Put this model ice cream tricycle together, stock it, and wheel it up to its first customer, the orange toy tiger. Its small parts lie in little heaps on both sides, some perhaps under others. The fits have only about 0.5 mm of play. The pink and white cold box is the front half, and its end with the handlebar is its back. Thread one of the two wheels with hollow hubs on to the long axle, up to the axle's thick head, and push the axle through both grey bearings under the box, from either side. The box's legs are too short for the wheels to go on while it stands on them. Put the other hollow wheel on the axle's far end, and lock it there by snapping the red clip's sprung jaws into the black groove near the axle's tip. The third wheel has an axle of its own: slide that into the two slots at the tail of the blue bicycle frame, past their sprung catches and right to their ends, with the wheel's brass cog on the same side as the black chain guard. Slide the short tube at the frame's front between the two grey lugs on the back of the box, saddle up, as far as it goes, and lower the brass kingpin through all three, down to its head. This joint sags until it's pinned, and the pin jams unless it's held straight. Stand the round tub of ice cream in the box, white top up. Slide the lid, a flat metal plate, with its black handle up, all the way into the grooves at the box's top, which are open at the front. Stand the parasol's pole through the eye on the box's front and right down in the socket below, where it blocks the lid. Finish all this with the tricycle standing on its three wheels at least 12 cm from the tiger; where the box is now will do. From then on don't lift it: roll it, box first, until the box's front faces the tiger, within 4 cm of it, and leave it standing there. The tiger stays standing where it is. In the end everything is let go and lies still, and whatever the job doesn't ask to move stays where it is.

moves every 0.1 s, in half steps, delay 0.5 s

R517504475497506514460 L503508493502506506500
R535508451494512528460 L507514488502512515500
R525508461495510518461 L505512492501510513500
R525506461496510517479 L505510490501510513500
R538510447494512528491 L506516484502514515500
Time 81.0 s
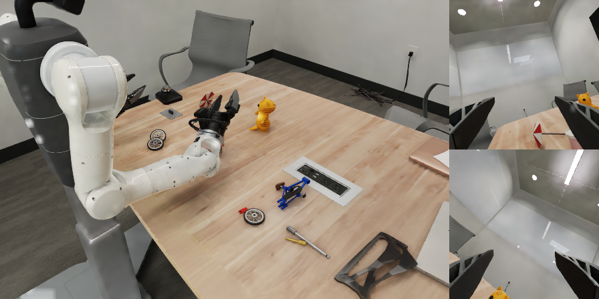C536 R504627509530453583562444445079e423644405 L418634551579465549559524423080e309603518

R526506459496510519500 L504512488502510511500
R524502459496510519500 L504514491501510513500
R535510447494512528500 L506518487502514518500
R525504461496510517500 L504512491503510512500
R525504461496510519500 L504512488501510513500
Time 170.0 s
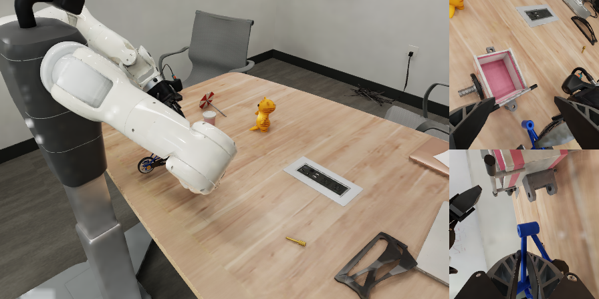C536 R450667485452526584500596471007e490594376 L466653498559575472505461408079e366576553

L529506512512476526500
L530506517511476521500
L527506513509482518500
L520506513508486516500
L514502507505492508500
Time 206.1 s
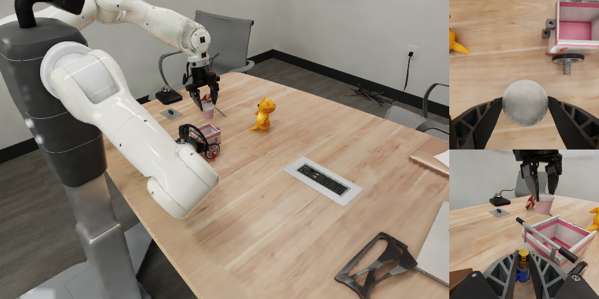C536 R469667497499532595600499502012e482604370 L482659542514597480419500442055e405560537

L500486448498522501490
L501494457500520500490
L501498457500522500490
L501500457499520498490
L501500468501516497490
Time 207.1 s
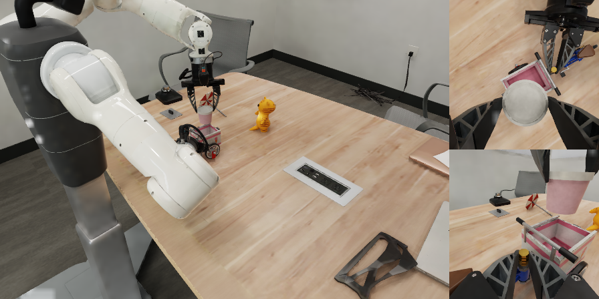C536 R469667497499532595600499502012e482604370 L482646511503597475401500489055e409549530

L501512497502502499490
L501512497
L498514497501504502490
L498514497
L499508498
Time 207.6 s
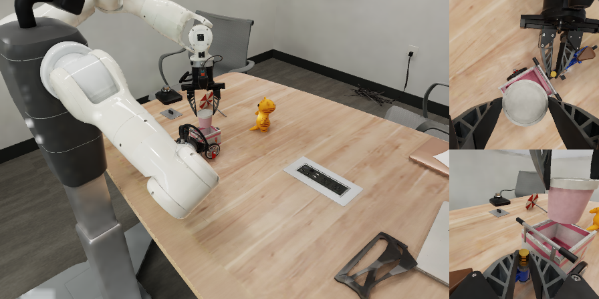C536 R469667497499532595600499502012e482604370 L482648508502597475400500492055e410550530

L500504500
hold
hold
hold
hold
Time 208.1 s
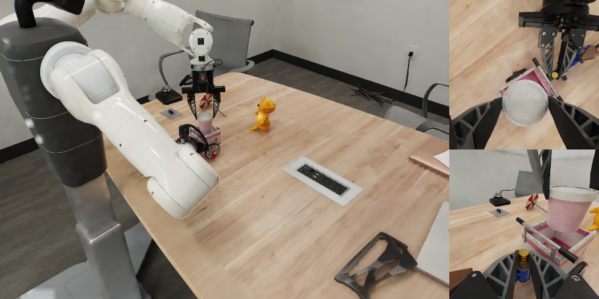C536 R469667497499532595600499502012e482604370 L482650508501597475400500494055e411552529

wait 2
L500520500
L500538500501500497490
L497546499
L497540499
L500528500
L500522500
L500520500
L498520501
L500516500
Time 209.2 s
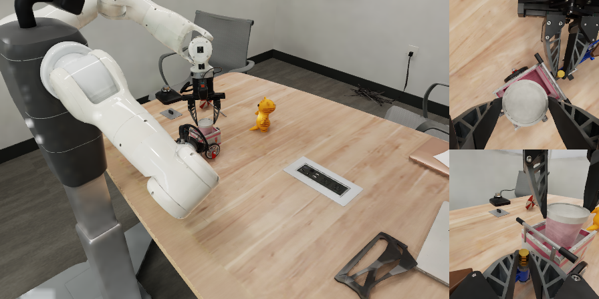C536 R469667497499532595600499502012e482604370 L482657508503597476400501494055e412555529

L500514500
L500508500
L500508500
L500510500
L500512500
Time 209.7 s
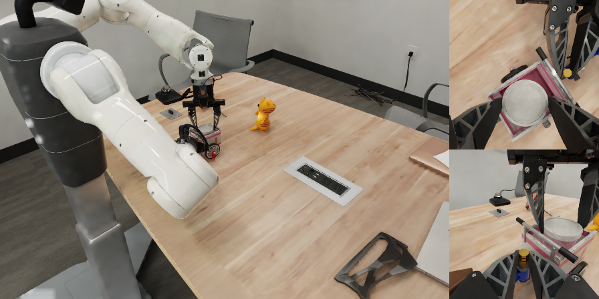C536 R469667497499532595600499502012e482604370 L482663508502597476400501494055e414559529

L500508500
hold
hold
hold
hold
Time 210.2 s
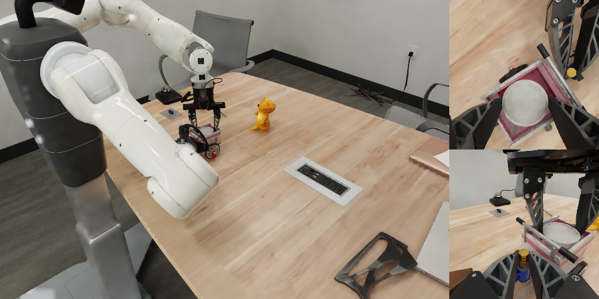C536 R469667497499532595600499502012e482604370 L482666508502597476400501494055e414560529

R497500499500500500514 L500500500500500500514
R497500499500500500513 L500500500500500500507
R497500499500500500510
R498496501
R498496501
R498496501
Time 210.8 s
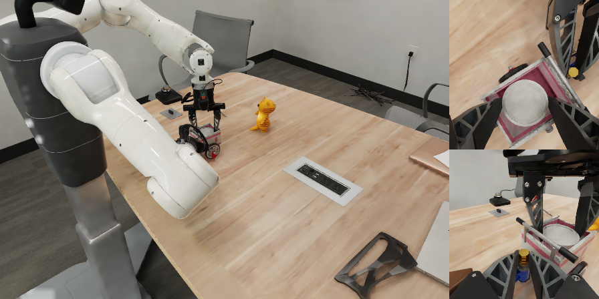C536 R469667497499532595600499502012e482604370 L483667508502597476400501494056e414561529

R499478477501498497500 L498470504500498500466
R501462454498496494500 L495438508500498500466
R504468469497494488500 L486456533502490499474
R502478496496492483500 L471494552503484501474
R504484507495492482500 L459516562503482505474
R507486507496494486500 L473508543504488502490
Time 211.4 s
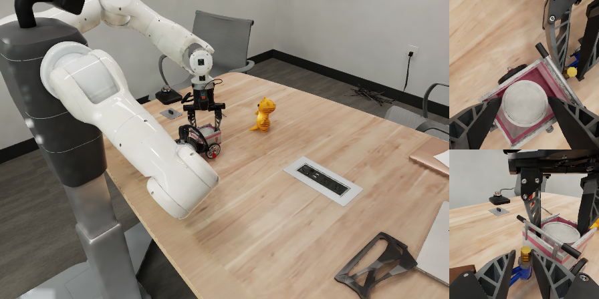C536 R469667496499533595600499502022e482604370 L482666508502597476400501494059e414560529

R506486506496494486500 L476508544503486501490
R508484505495492482500 L470510553504484502490e466506529
R507482507495490482500 L459514566505480504490e461508532
R506486506497494488500 L473510539501488502490
R506486506498494485500 L469512541504488502490
